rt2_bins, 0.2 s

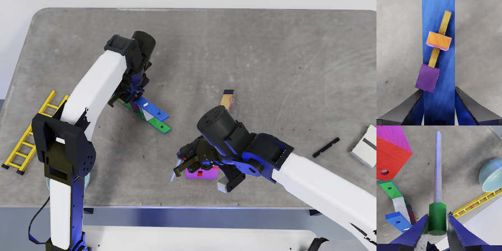R 230 32 202, 20 59 -78, -62 69 36, 15. L 447 195 105, 15 21 -97, 80 -60 0, 26. Camera 13 15 839, 41 1 -91, 2 -100 0

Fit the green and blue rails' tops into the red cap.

0 128 128 128 128 128 128 255 128 128 131 128 128 128 254
